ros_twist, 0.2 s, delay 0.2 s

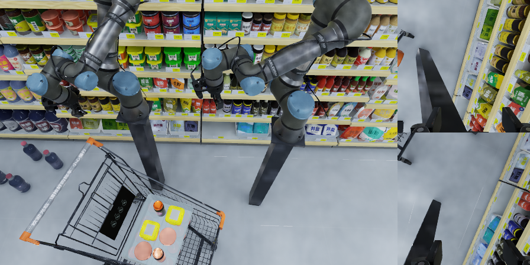R 3 -25 1003, 16 -6 -99, 87 48 11, 69. L -92 608 962, 42 -6 -91, 85 39 36, 70. Camera -821 -81 1951, 56 9 -83, 16 -99 0

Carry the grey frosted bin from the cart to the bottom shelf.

right_twist: {linear: {x: -0.249, y: 0.069, z: -0.103}, angular: {x: -0.07, y: 0.08, z: 0.48}}
right_gripper: {position: 0.026}
left_twist: {linear: {x: -0.218, y: -0.098, z: -0.082}, angular: {x: -0.18, y: 0.18, z: 0.52}}
left_gripper: {position: 0.027}
